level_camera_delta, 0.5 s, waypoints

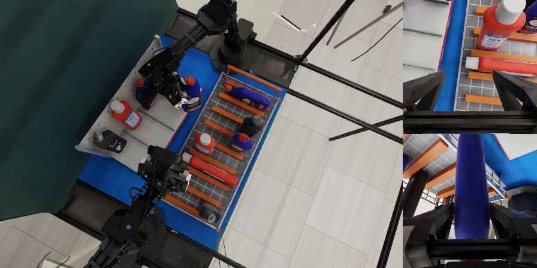R -59 793 331, 51 86 6, -38 16 91, 44. L -91 706 56, 22 80 56, 94 -2 -35, 62. Camera 1029, 0 98 21, 100 0 0

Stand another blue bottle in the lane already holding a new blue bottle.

R508496528507455511456 L498502502502509500501
